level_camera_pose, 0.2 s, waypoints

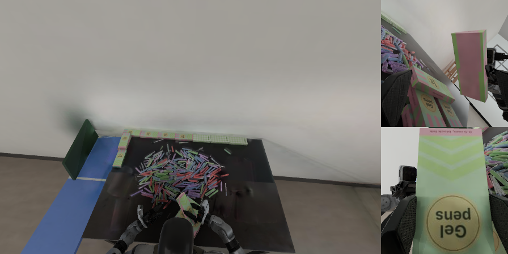R 15 946 288, -88 8 48, 44 53 72, 64. L -138 972 289, 81 -25 53, 22 -71 -67, 81. Camera 1113, 2 73 69, 100 -3 0
R504736322412508548544553572064 L466743322581475553522429433081

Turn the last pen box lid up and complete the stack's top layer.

R504742319417532545554535576048 L462745323581479554526431433082
